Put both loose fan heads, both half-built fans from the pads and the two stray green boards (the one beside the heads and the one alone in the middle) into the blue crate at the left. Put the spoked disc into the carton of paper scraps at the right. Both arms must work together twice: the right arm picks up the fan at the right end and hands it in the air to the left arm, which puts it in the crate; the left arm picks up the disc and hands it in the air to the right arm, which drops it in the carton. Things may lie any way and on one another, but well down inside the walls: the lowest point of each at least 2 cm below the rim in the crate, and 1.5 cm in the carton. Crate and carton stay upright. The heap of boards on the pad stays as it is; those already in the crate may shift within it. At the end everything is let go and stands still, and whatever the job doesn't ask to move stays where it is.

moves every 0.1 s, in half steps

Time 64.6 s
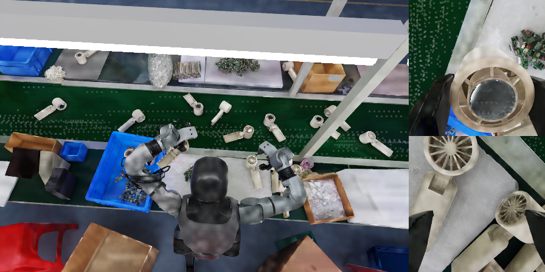C560 R577760362484597520577499564078e589716312 L479737373524595520532512406055e444693330

R430512534492464493500 L346492499504472509490
R458510524495476494500 L345510488498472510490e451536435
R477508522497484495500 L346522481494474512490e460538439
R500500518502494495500 L348530475494476514490
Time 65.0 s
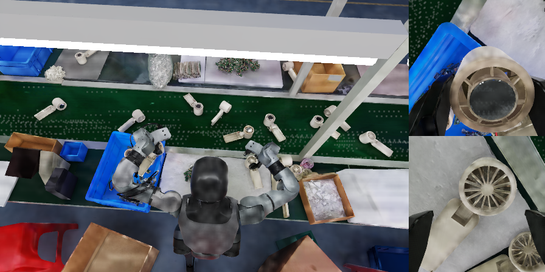C560 R567764365483598511564502577078e585717319 L451740369517596521550510414055e434698317

R507490519 L353530475496480515490
R510486517506504499500 L359554466489484514490
R510482517508506498500 L361568460485486514490
R509482518508506498500e503482501 L374580461482490513490
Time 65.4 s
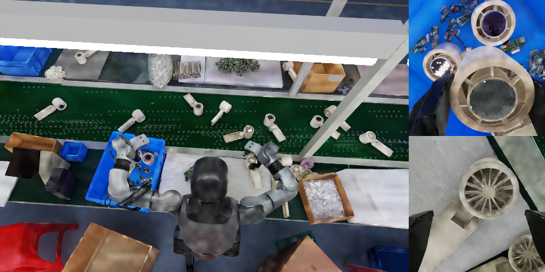C560 R567765365485598510563502577078e584717320 L426750362507599515560508420055e432702310

R509482518508504498500e503482501 L382586463481492511490
R506484513505504502500 L412584469484494508490
R508486512505506502500 L434576478489496505490
R510482515507506501500 L463560487495498503490
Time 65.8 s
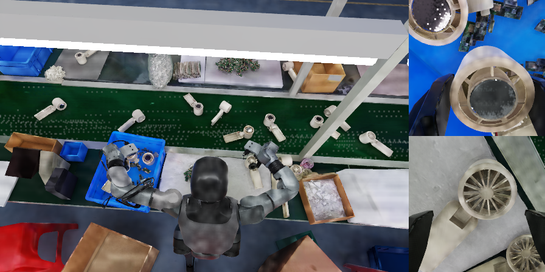C560 R567765365485598510563502578078e585716320 L411764357501600505561503421055e432704315

R511482514507506501500 L477546493
R511482514507506501500 L489524496500498500520
R511484514507506501500 L495512498500498500520
R510484515507506501500 L497504499500498500516
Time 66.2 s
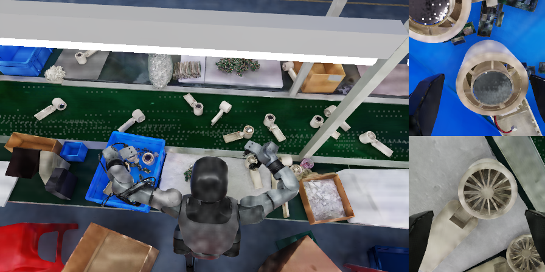C560 R567765365484598510562502578078e585716320 L409768357501600506562504422073e433705317

R510482515506508499500 L496504497
R510482515506508499500 L496504495
R510482515507506501500 L496504495
R507484514507504501500 L497504495
